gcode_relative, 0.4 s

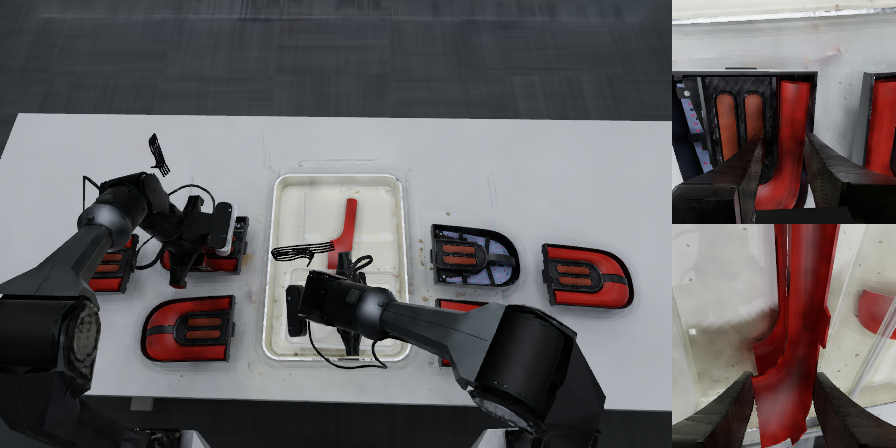R 235 -27 53, 25 -22 -94, 97 9 24, 44. L 317 237 74, 0 -19 -98, -100 8 -1, 31. Camera 1 -2 856, 43 1 -90, 0 -100 -2

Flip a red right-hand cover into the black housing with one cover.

T1 G91 G1 X23.3 Y0.5 Z25.7 A0.6 B-0.7 C0.3 S30.4
T2 G91 G1 X1.1 Y-0.7 Z0.4 A0.0 B0.0 C0.0 S31.9
